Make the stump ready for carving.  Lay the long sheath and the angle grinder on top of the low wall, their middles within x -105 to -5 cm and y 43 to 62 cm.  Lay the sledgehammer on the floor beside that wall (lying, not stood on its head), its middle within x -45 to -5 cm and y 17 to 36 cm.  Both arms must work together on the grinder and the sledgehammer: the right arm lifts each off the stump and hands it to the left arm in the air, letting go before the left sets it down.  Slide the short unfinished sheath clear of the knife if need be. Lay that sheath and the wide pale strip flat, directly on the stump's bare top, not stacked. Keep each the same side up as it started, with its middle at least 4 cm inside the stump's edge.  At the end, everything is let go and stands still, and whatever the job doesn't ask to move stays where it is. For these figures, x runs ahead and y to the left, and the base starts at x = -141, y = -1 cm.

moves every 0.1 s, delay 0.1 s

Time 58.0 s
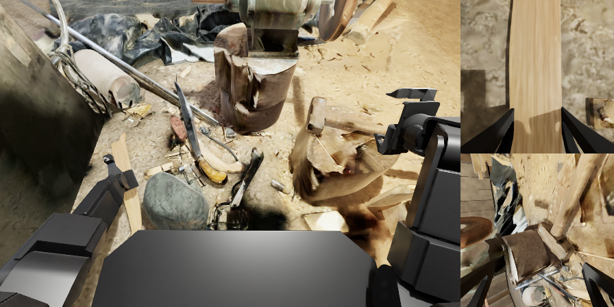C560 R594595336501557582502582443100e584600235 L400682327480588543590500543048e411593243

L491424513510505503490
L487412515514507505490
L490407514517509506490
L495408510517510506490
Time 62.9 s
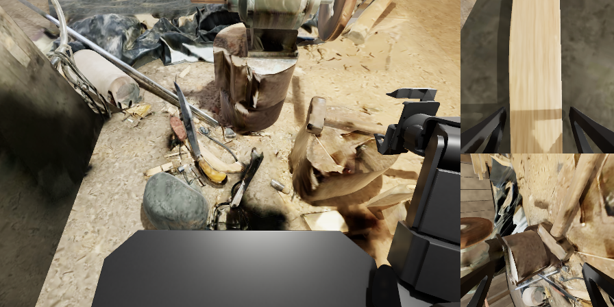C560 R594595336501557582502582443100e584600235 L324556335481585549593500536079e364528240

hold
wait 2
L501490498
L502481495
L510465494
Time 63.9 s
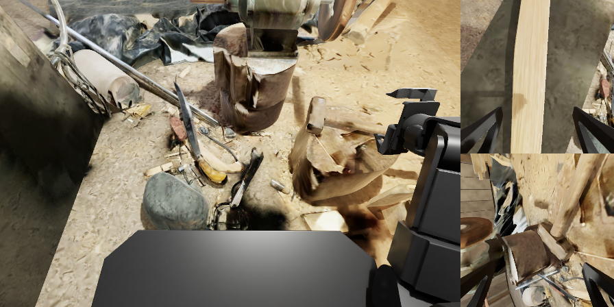C560 R594595337501557582502582443100e584600235 L335540333480584550591496542080e363523237

L579508515498507503500
L579507517500506502500
L582511520500507500500
L583518527502510498500e508516533
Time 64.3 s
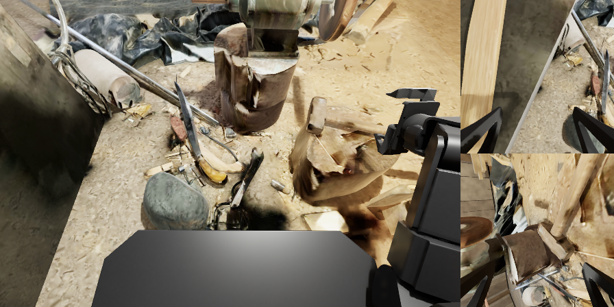C560 R594595337501557582502582443100e584600235 L364542339479584549592500540080e364526242

L575518530504510498500e509514534
R501509506497503501461 L566526532503512498500
R501516512493507502461 L564532539504514496500
R500524523489511503475 L560537539504514495500
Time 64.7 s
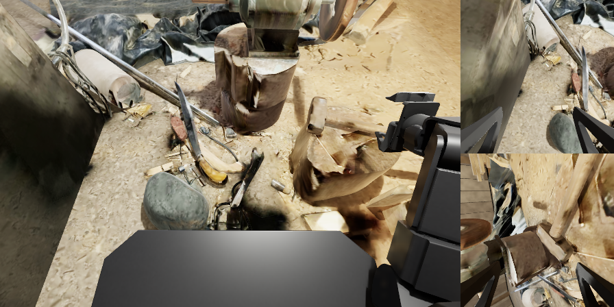C560 R596596337506560579499580440065e582599239 L386549350488582556596495528080e368532253

R495531529487512505500 L556536539505514495500e518524532
R492536529486512506500 L556536531505515493500e517523524
R494537526486513506500 L560534523504516494500
R493532521489510506500 L567524507507519492500
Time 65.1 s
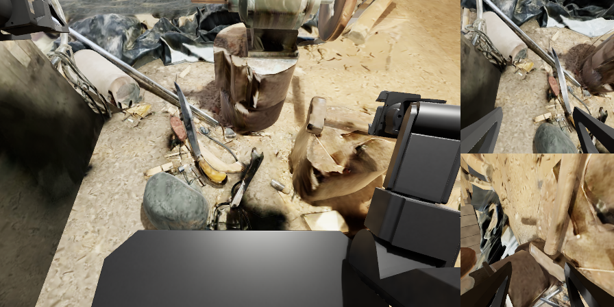C560 R596607349519574565482568429059e575598254 L412560364509574566599486501080e375543262

R493526516491507506500 L571522493507522491500
R497518506494504503500 L568511475509522492500
R496511503497501502500e488500507 L569498466510523491500
R496508500e488502504 L567494456510523492500
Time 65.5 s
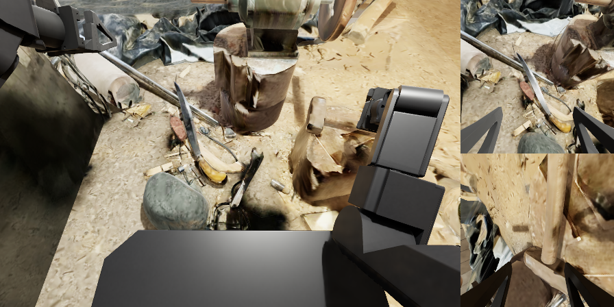C560 R597611351521578559478563425059e570597261 L437563355537563569593478470080e377551259

R492507503499500504500 L561491454510522492500e503523481
R493506503 L561491452509523492500e505524483
R495505502 L559490454509521491500
R495505501 L562490452509522491500
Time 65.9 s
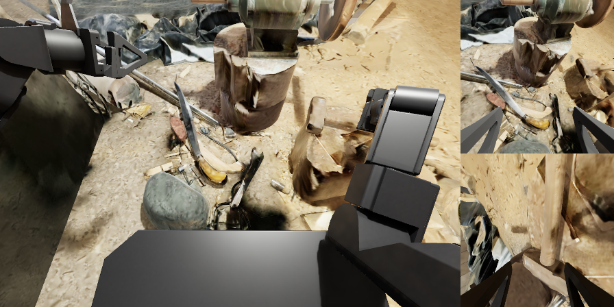C560 R596611351519578559477562425059e569597261 L458558338562549562577476441080e378557254

R497504500 L561490451510522491500
R500502500 L560491451509522492500
L560492451509522492500
L560492451509522492500
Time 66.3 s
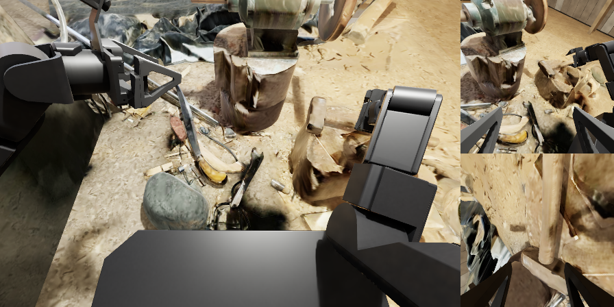C560 R596612351519579559476562425059e568597261 L477553323580535549557480421080e381563254

L559493450508522492500
L559491451509522491500e531532514
Re494502501 L559489451509522491500e537534517
Re493502501 L558489452508521491500
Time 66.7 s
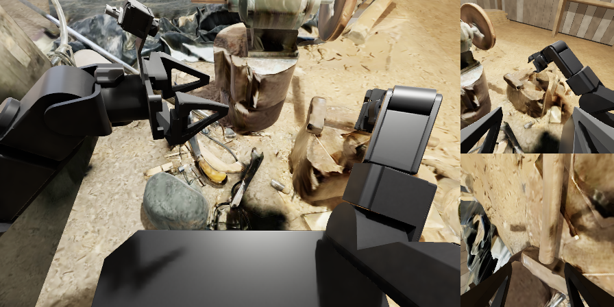C560 R596612351520579558476561425059e567597262 L499550305594521527530487405080e391571259

R496502501 L555489451509521492500
R500501500 L548488458508519492500
L541488464506516493500
L529492476504511495500
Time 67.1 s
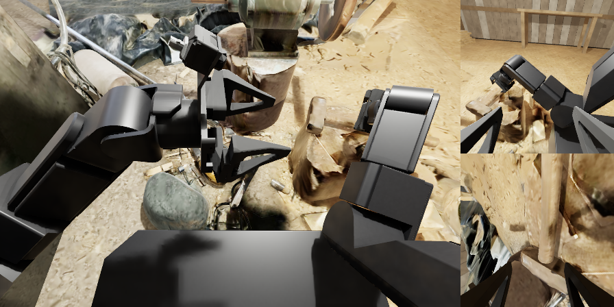C560 R595612351518579559476561425059e566597262 L517547289599511504504497400080e404579266

L521495483503508496500
L511498492502504498500
L506500497
L503501500
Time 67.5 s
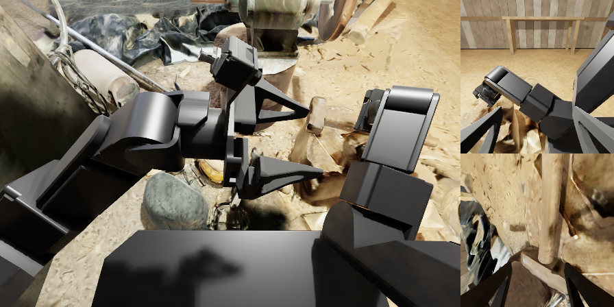C560 R595612351519579559476562425059e566597262 L522545284600508497497500400080e410582269

L503501500
L503501500
L503501500
L502500500
hold
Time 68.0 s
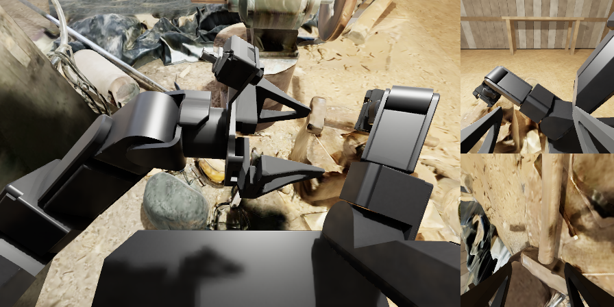C560 R596612351519579559476562425059e566596263 L522545284600508497497500400080e410582270

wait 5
R501511505496500501493
R504519509492501502493
R508532516487501504500
R512539519484502505500
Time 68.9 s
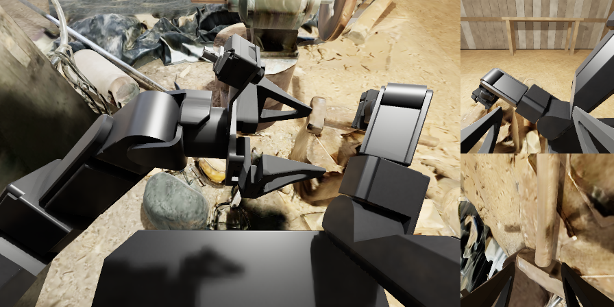C560 R595618355516584552474554420052e567594267 L522545284600507497497500400080e410582270

R515542516488502503500
R514540513493501502500
R508534505496501502500
R508528500496501501500e501497506
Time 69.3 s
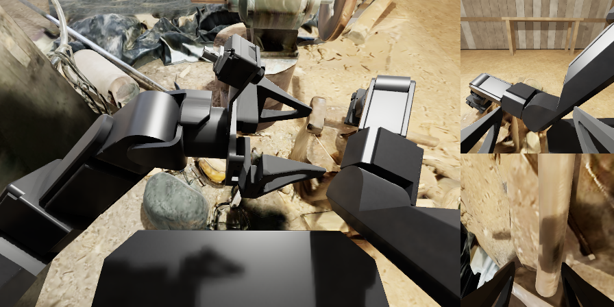C560 R598632362514589543472545415052e568589276 L522545284600507497497500400080e410582270

R509519500
R505512504
R504507504500500500460
R504505501499500500460
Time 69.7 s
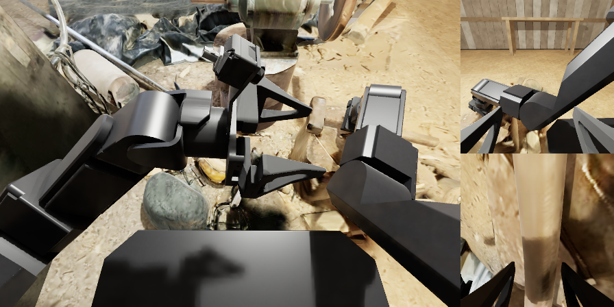C560 R599636363514590542472545415035e568588277 L522545284600507497497500400080e410582270

R505503499499501500463
R505503499500501500470
R505503498500501500470
R505503498499501501470
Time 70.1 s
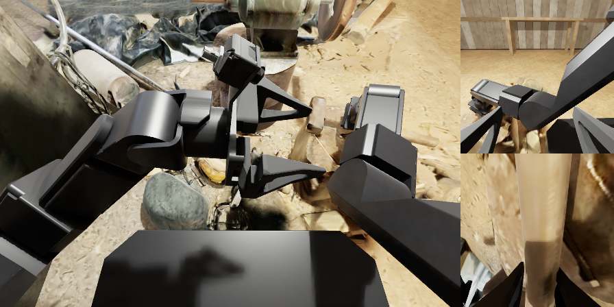C560 R599636364514590542472544415032e568588277 L522545284600507497497500400080e410582270

R505503498
R505502498
R505502498
R505502498
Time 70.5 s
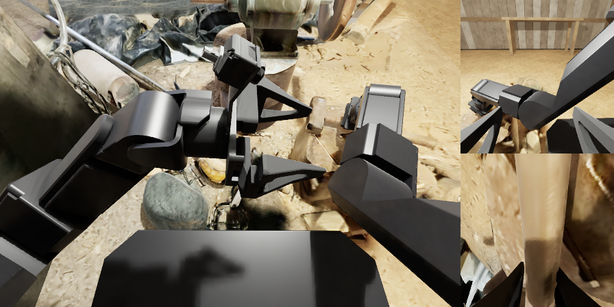C560 R599637364512590542471544415031e570587277 L522545284600507497497500400080e410582269

R504502498
R504502498
R504502498
R504502498
R504502498
R504502498
R504502498
R503502499
R504502498
R519496496
R534490494
R551485492
R563481491501502495490
R566482489502503494490
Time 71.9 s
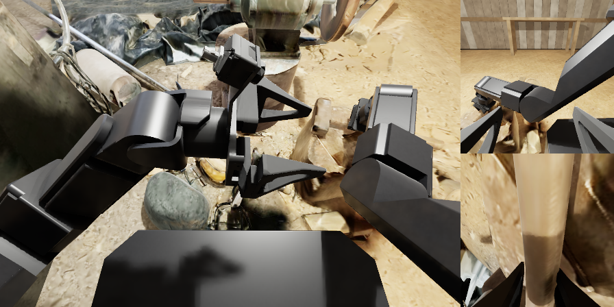C560 R607637360508592540471540413031e577586276 L522545284600507497497500400080e410582270

R562482490503503494490
R549482494503501495490
R539483498503501496490
R527484502504500496490
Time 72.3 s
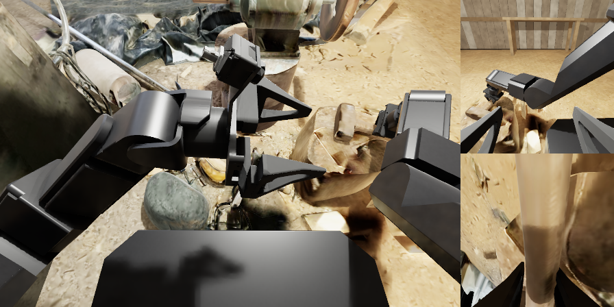C560 R624636354511592538469540413031e586584273 L522545284600507497497500400080e410582270

R519485504504500497490
R505488507504500497490
R494491509504500496490
R484494512504500497490
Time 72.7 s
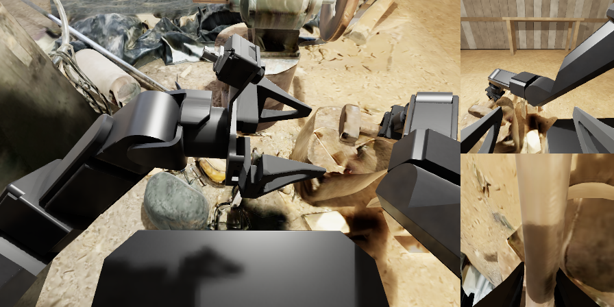C560 R626636354513592538470540414031e587584272 L522545284600507497497500400080e410582270

R475496514504500498490
R474497513504499499490
R475498512504497500490
R479498511503497501490
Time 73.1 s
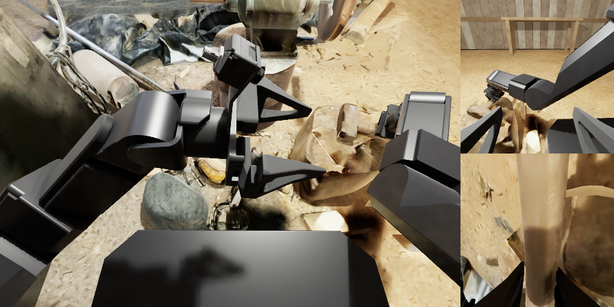C560 R624636355516591538469542415031e585585273 L522545284600507497497500400080e410582270

R480497511503497501490
R480497511503497501490
R480498510503497501490
R480498510503497501490
R480498510503497501490
R484498509503498502490
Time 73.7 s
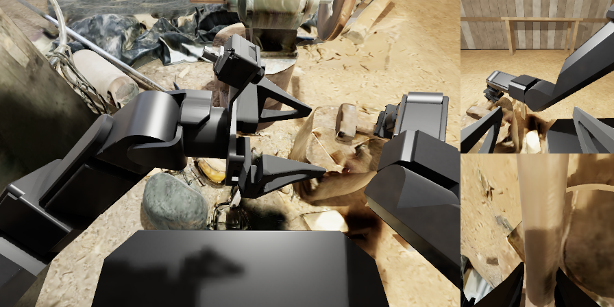C560 R622636355516590539470543415031e583586273 L522545284600507497497500400080e410582270

R487498508502498502490
R490498506
R493498505
R496498504
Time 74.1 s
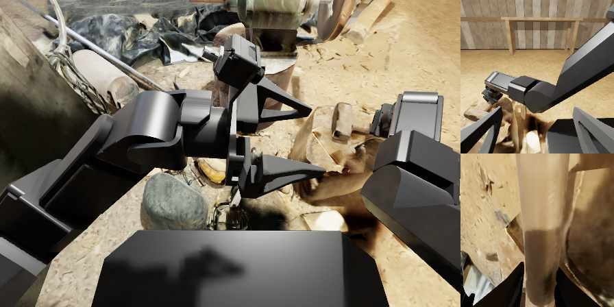C560 R619636356515590540471543414031e582586273 L522545284600507497497500400080e410582270

R499498503
R501498502
R501498502
R501498502
R501498502
R501498502
R502498502
R501498502
R501498502
R501498502
R500494502499500495490
R499489502498500490490
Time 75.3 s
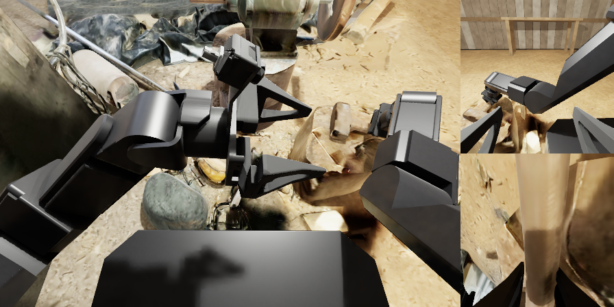C560 R618636356515590540471543414031e581586274 L522545284600507497497500400080e410582270

R497480503495499482490
R494476504494498477490
R490472507493496473490
R487471510492494470490
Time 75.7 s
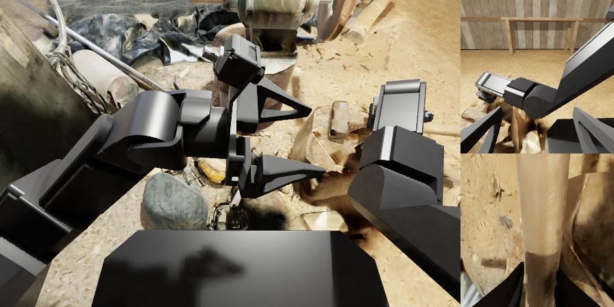C560 R616627358539586533485541410031e576586276 L522545284600507497497500400080e410582270

R484472512493491469490
R484474513493489470490
R483478512495487470490
R484480512496485470490
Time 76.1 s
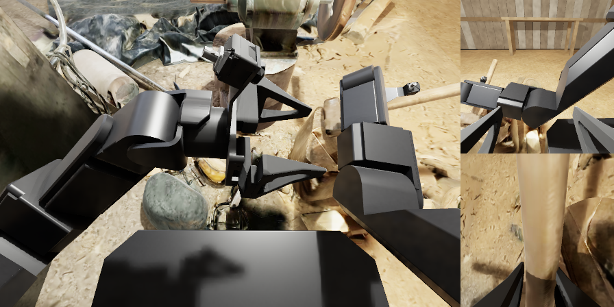C560 R606616365564569534514534407031e571586278 L522545284600507497497500400080e410582270

R485484508498483470490
R486486505499482470490e501514481
R486490500501481471490e505518474
R486493496503482474490
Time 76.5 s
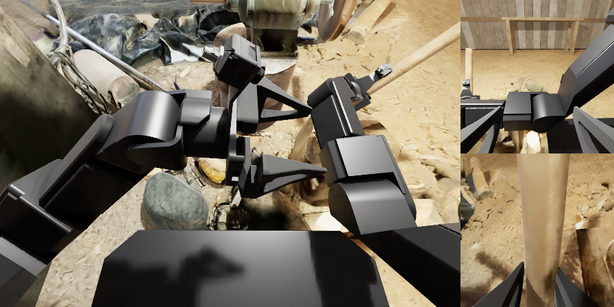C560 R594609371572540557553521418031e570590273 L522545284600507497497500400080e410582270

R485494492504480474490
R490493488506481474490
R497493485506484477490
R502492484506488480490
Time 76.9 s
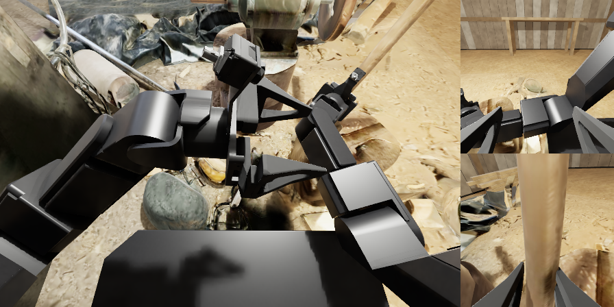C560 R584607370561519577577511437031e573594265 L522545284600507497497500400080e410582270

R507492486505492484490
R510491489505495487490
R514492492504499491490
R516492494503501493490
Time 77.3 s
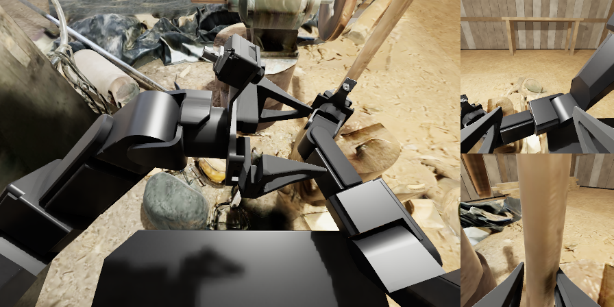C560 R580606368554510584584504446031e577595259 L522545284600507497497500400080e410582270

R516492495503502494490
R517492495503502494490
R517492495503502494490
R517492495503502494490
R516492497502502495490
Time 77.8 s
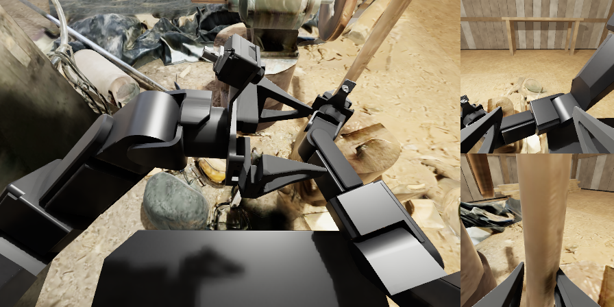C560 R580606367553509584585503447031e578596258 L522545284600507497497500400080e410582270

R514492498502502496490
R511492500502502497490
R506493501502501498490
R503493502
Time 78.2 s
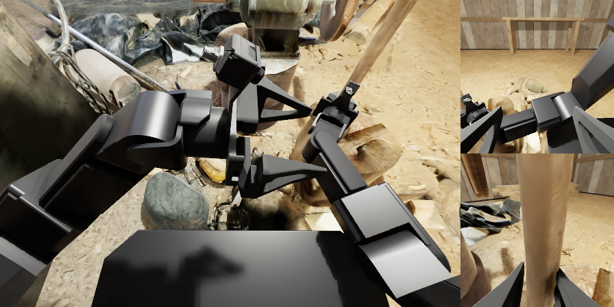C560 R584606366555508583584501445031e580595257 L522545284600507497497500400080e410582270

R503493502
R503493502
R502493502
R501494503
R500494503
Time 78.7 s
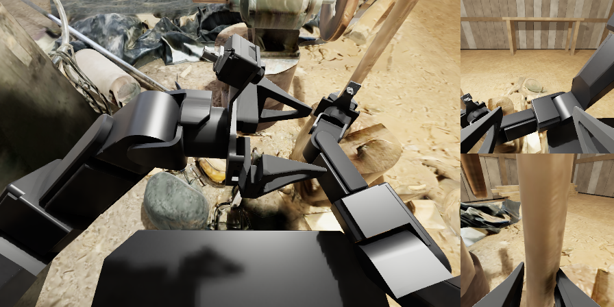C560 R584606366555507583583501445031e580595257 L522545284600507497497500400080e410582270

R499494503
R499494503
R499494503
R499495503
R499494503
R499495503
R499495502
R499495503
R499490502
R499486502
R499486502
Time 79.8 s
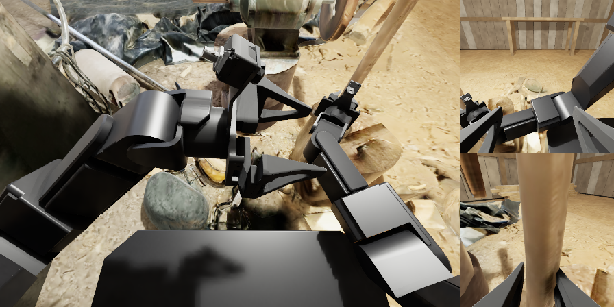C560 R585606366556508583583500444031e580595257 L522545284600507497497500400080e410582270

R496487502
R493487503503499501490
R491488503503498501490
R491487503503498501490
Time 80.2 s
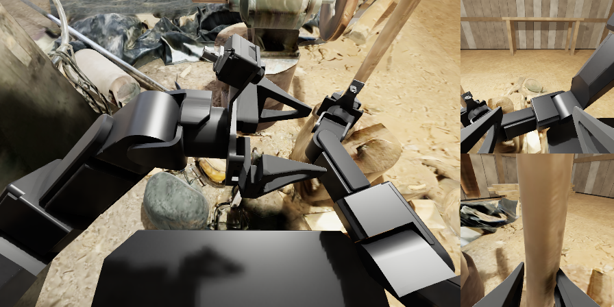C560 R587606366557508582582499443031e581595257 L522545284600507497497500400080e410582270

R491487503503498501490
R491487503503498501490
R492488503504498500490
R494488503504499500490
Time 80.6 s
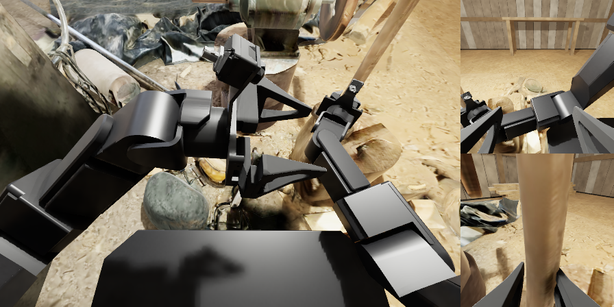C560 R586605366556508582583499444031e581595257 L522545284600507497497500400080e410582270

R495489502503499501490
R494491502
R494490502
R495490502503499501490
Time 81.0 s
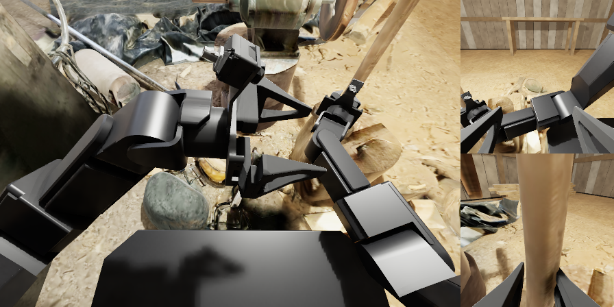C560 R586605366556508582583499444031e582595257 L522545284600507497497500400080e410582270

R494490502503499501490
R494490502503499501490
R494489502503499501490
R494490502503499501490
R494490502503499501490
R494490502503499501490
R492480500503494501490
R490470498503490501490
R489456492505485499490
R489450488505483500490
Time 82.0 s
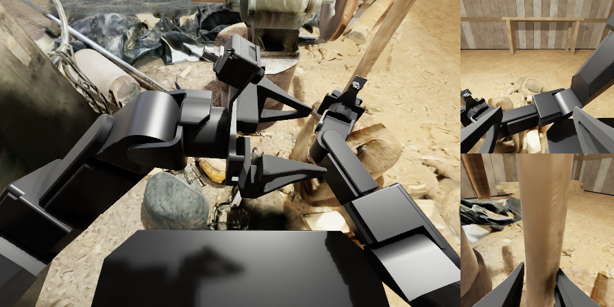C560 R584600365546510588588499453031e588593254 L522545284600507497497500400080e410582270

R486454479505481500490
R482461472504479502490
R477473462502475503490
R475480454501473502490
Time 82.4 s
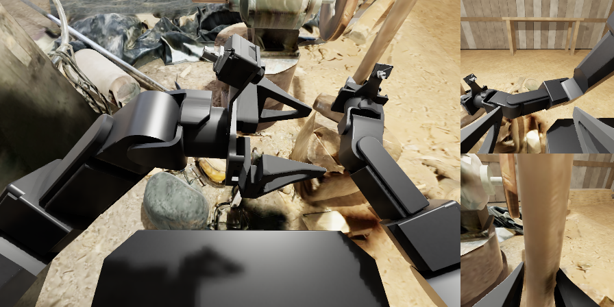C560 R577586358517507598598500483031e604587244 L522545284600507497497500400080e410582270

R478480451501474502490
R483475453502475502490e538473457
R486468456504476503490e535469463
R487465458505477504490
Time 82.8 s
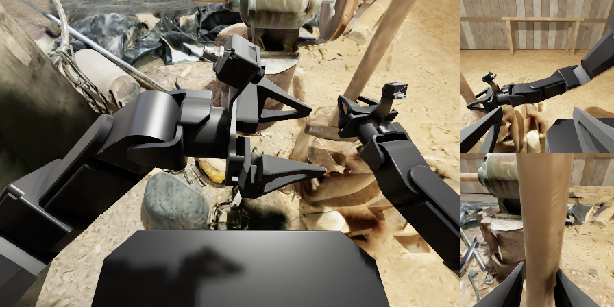C560 R567584339477510597597501523031e620575230 L522545284600507497497500400080e410582270

R486468459504476503490
R485474459502475503490
R485479460501476503490
R487481463500477503490
